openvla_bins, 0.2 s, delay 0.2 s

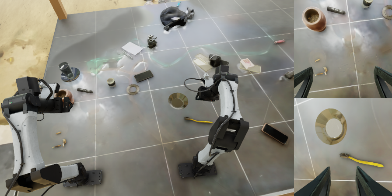R 302 1 887, -23 31 92, 97 11 21, 41. L -414 37 746, 1 7 100, 100 -6 0, 98. Camera 1047, -2 -54 -84

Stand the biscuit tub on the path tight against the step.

129 129 157 114 115 138 103 128 128 128 128 128 128 255
